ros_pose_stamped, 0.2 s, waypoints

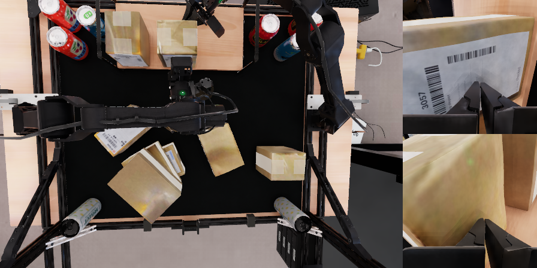R 258 18 122, -60 72 -34, 80 56 -20, 0. L 154 29 120, 85 8 -53, -53 5 -84, 0. Camera 6 6 751, -8 -7 -99, 0 -100 7
right_pose: {position: {x: 0.2580, y: 0.0182, z: 0.1224}, orientation: {x: -0.428, y: -0.699, z: -0.186, w: 0.542}}
right_gripper: {position: 0.0000}
left_pose: {position: {x: 0.1536, y: 0.0290, z: 0.1196}, orientation: {x: -0.616, y: 0.620, z: -0.306, w: 0.377}}
left_gripper: {position: 0.0000}

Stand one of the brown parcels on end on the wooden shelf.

right_pose: {position: {x: 0.2812, y: 0.0007, z: 0.1256}, orientation: {x: -0.482, y: -0.701, z: -0.170, w: 0.498}}
left_pose: {position: {x: 0.1306, y: 0.0395, z: 0.1391}, orientation: {x: -0.618, y: 0.619, z: -0.302, w: 0.378}}
